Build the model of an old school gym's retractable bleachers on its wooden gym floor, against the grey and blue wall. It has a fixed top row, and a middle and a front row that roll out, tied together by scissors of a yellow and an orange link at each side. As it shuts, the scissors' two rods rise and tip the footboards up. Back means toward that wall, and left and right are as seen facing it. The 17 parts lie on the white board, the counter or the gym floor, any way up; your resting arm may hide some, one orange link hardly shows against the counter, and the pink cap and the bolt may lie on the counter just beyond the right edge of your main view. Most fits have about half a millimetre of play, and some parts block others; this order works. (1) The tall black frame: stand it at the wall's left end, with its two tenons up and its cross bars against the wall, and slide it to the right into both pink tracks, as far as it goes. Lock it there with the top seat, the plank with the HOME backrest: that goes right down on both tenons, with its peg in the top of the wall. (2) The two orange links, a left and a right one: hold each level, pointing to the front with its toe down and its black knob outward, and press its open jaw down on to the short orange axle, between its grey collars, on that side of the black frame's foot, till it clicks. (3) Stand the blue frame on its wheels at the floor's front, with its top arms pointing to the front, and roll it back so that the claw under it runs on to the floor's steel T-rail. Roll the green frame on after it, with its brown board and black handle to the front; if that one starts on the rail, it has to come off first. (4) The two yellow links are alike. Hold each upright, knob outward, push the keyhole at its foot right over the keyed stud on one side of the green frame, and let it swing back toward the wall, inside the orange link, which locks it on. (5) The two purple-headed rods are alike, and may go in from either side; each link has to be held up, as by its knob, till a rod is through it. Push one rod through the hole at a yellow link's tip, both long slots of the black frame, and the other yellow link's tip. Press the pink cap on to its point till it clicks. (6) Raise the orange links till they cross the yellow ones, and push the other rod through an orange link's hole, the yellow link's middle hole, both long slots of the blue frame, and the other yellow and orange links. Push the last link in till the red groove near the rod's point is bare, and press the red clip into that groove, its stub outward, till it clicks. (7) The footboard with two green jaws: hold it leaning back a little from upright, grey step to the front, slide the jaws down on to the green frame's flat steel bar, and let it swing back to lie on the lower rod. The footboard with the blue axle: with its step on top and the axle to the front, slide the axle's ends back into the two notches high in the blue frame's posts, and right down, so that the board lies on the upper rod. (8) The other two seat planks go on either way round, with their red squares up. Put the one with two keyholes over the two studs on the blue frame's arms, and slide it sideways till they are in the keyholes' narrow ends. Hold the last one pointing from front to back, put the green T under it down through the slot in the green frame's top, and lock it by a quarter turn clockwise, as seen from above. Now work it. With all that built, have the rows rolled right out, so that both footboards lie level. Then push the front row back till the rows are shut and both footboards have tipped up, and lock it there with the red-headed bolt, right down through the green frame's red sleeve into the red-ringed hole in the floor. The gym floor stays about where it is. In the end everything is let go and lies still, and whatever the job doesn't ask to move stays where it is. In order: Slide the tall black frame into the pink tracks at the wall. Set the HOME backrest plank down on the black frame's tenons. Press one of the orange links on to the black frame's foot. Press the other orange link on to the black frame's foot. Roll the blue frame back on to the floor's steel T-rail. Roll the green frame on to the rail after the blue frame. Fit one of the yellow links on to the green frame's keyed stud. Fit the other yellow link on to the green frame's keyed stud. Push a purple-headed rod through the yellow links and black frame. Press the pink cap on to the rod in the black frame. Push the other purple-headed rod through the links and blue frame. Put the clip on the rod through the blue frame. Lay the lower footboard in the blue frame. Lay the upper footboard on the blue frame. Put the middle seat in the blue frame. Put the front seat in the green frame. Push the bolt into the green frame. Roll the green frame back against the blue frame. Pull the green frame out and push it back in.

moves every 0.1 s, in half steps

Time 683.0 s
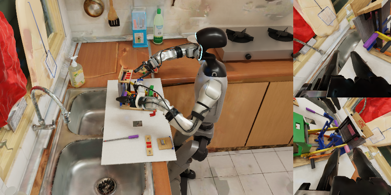C539 R489694539426528439438438548031e568678580 L469691483414524545550559563026e544695440

R512490497470500507500 L485508474517480490500
R514488495467500508500 L486512475518478489500
R514490495468502506500 L486512475517480488500
R512488497468502506500 L489514474517478488500
R512488497466502505500 L489514472515478486500
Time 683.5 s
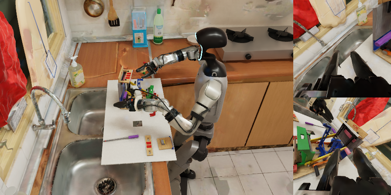C539 R491693538425511435440448561031e571682580 L466694476410526534542546578026e543697443

R515488494466500505500 L491512476517480488500
R514488498468504503500 L491514476514480488500e495512524
R514488498469504502500 L494516475514478488500e495514524
R515488496469502502500 L495516474511478488500
R511490496478500503500 L496508482506484492500
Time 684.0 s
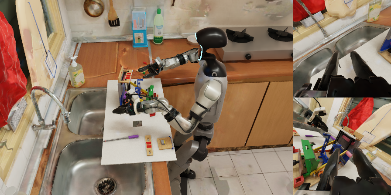C539 R494691537423496436442460571031e573686579 L465697471408531523533534588026e543700446

R510490497476502502500 L498510486507486490500
R511492498474504501500 L499514484510484490500
R516492499470504500500 L500520480512482487500
R512492497477502500500 L498514489507488490500
R512490497476502502500 L500514490507488490500
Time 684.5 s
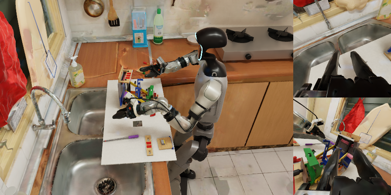C539 R496689536422484439445472578031e574690578 L464700465408538512522525594026e542701449

R514492498474504501500 L503516490507486488500
R516492499470504503500 L504520485508482486500
R514492498479502502500 L504514491506488489500
R513492500477504500500 L506518492506488489500
R516492502474506501500 L506518489507486488500
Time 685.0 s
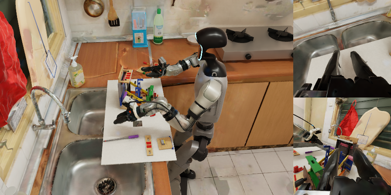C539 R498688536421473446448484584031e576693577 L466703460411545503512518598026e541701451

R517492500470506503500 L507520488508484486500
R516492499479504502500 L506516492504488488500
R516492499480504503500 L509516494504488488500
R520492500479506502500e518522489 L510516493505488486500
R520494500478508503500 L512518491504488485500
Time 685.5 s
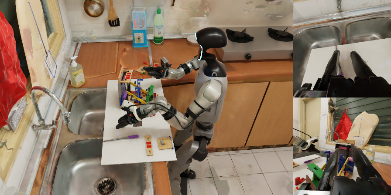C539 R501686536419462456453499588031e578697575 L468707456416554496502511599026e540701454

R518492499480506503500 L510516490502488487500
R512494497489504502500 L511516496502490487500
R510498497494500501500 L510512497501492488500
R508502496 L510512500501492488500
R508504496 L509510502500494490500
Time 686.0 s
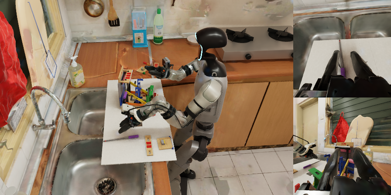C539 R502685537418458460455503589031e579699574 L470710452422562489492507599026e538700456

R505506496 L508510503502494491500
R505506496 L505506506500498493500
R505504496 L506504509500500493500
R505504496 L505506514500502493500
R502502497 L506508515502502494500
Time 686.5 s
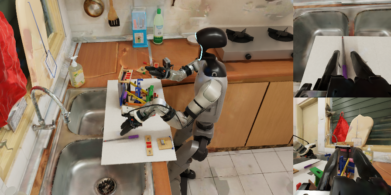C539 R502685537418458461455504589031e579700573 L472712451426566486487507599026e538699454

L504508511502500494500
L506506509
L504504508499502494500
L504502508498502496500
L503502510499502494500
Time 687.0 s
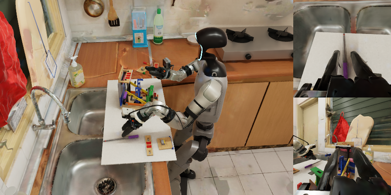C539 R503685536418458460455504589031e579700573 L473713450429569485484506599026e538699453

L502502511
L502502511500502497500
L500500510
L503502510500500497500
L502502511499502494500
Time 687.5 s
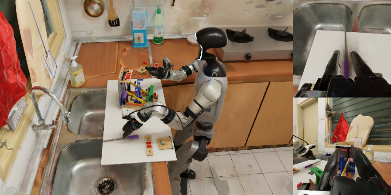C539 R503686536418458460455504589031e579700573 L474714449432571483481505598026e538698452

L503504512
L500502513500504497500
L502500511500502497500
L501502508
L502502511e504494485
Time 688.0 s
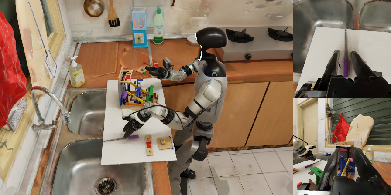C539 R503686536418458460455504589031e579700573 L475715449434573483480505598026e538698452

L497498510e504494485
L498500516
L497500518
L499500512
L498500509
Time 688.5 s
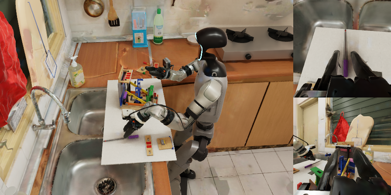C539 R503685536418458460455504589031e579700573 L475715450434573483481505598026e538698450

L500498507
L499498504
hold
hold
hold
L493514500502500487500
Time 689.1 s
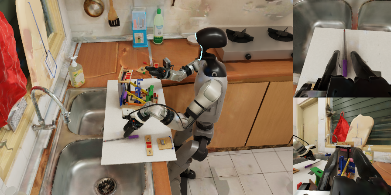C539 R503685536418458460455504589031e579700573 L475715450434573484482505598026e538697450

L487526498504500478500
L489536492503498472500
L496532489502496481500
L498526493502498484500e493476482
L496522495501498486500e492472481
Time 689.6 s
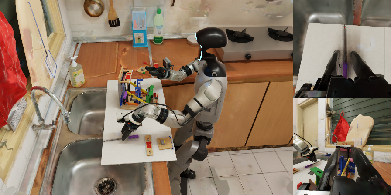C539 R503685536418458460455504589031e579700573 L473719450444581485483506598026e534692449

L494520498504500485500
L495524504505500486500
L494522498502498487500
L495520494501498486500
L497514490500498490500
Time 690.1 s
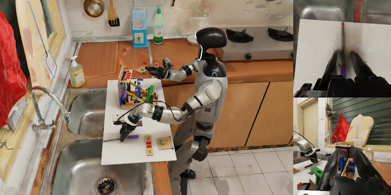C539 R503685536418458460455504589031e579700573 L471722451452587487484505599026e531686449

L501510488499496494500
L502506491
L500502493
L501502496
L501502496
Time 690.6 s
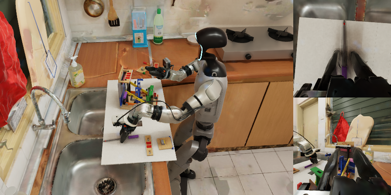C539 R503685536418458460455504589031e579700573 L471723450454588487483506598026e531685449

L501502496
hold
hold
L500500500500500500474
L500500500500500500474
